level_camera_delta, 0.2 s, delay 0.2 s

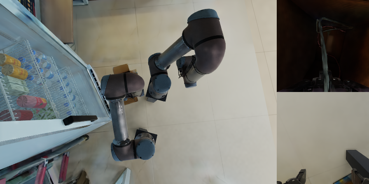R 380 1228 390, -16 99 5, -28 0 -96, 87. L -136 1440 319, 4 98 19, -90 12 -42, 9. Camera 1778, 0 99 16, 100 0 0

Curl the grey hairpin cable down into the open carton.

R500500500500500500501 L499501500500500500536
